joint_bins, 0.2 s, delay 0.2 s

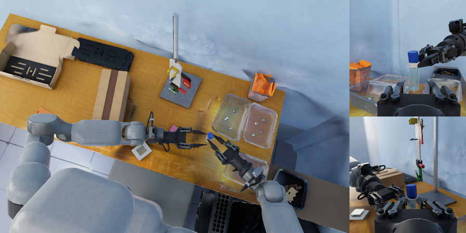R joints 18 -4 -95 101 72 34 -43, 387 -239 171, 47 86 -20, 87 -49 -5, 29. L joints 20 -59 55 -97 -42 -8 4, 382 -214 135, 27 -96 -7, -96 -27 0, 46. Camera 123 -169 1282, 26 9 -96, 31 -95 0

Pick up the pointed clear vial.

128 128 128 128 128 128 128 0 128 127 128 129 128 128 128 132
